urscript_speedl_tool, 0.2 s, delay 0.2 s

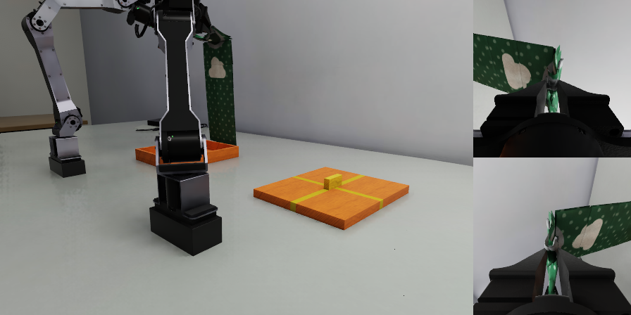R -90 -169 1090, 46 30 83, -20 95 -23, 12. L -168 -166 1176, 83 31 47, 24 -95 20, 12. Camera 260, 0 23 97, 100 0 0

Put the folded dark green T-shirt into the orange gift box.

speedl(in_tool([-0.036, 0.180, -0.118, -0.73, 0.00, 0.19]), a=5) # right
rq_move(255) # right
speedl(in_tool([-0.035, -0.175, -0.116, 0.71, -0.02, -0.17]), a=5) # left
rq_move(255) # left
